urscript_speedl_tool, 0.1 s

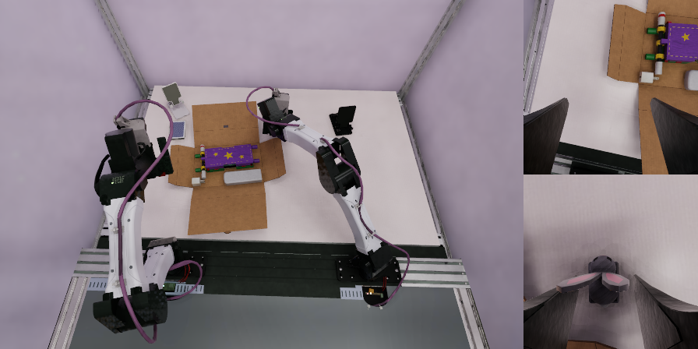R 67 902 729, 11 65 76, 99 0 -13, 55. L -317 700 431, -15 63 76, 98 -1 20, 86. Camera 930, 0 87 49, 100 0 0

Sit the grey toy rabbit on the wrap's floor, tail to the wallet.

speedl(in_tool([0.004, 0.003, -0.004, 0.00, 0.00, 0.00]), a=5) # right
rq_move(96) # right
speedl(in_tool([0.000, 0.000, 0.000, 0.00, 0.00, 0.00]), a=5) # left
rq_move(0) # left
